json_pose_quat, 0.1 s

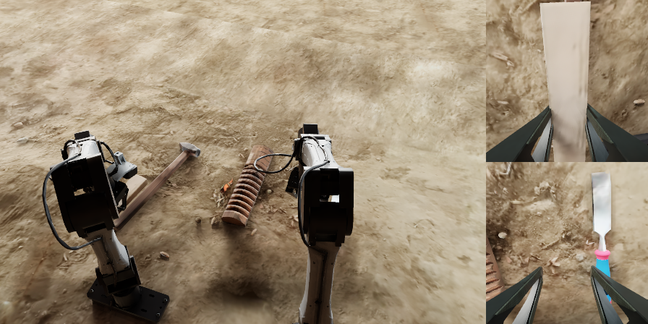R 414 -125 383, 19 -6 -98, -3 -100 5, 70. L 212 375 387, 19 -6 -98, -17 -99 3, 43. Camera -373 -202 1334, 65 23 -72, 33 -94 0
{"right": {"position": [0.414, -0.125, 0.383], "rotation": [0.028, 0.995, -0.010, 0.094], "gripper": 0.070}, "left": {"position": [0.212, 0.375, 0.387], "rotation": [0.023, 0.992, -0.083, 0.096], "gripper": 0.043}}

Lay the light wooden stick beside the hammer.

{"right": {"position": [0.399, -0.180, 0.392], "rotation": [-0.001, 0.995, 0.026, 0.099], "gripper": 0.061}, "left": {"position": [0.269, 0.331, 0.393], "rotation": [0.010, 0.995, -0.024, 0.092], "gripper": 0.000}}
